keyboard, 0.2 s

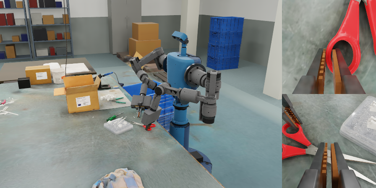R -14 748 1621, -16 59 -79, -98 1 20, 3. L 42 791 1520, -23 95 20, 65 -1 76, 7. Camera 811, 0 34 94, 100 0 0

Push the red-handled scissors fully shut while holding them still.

R> d9 f1 w1 k1 q1 x3 L> f1 w1 x7
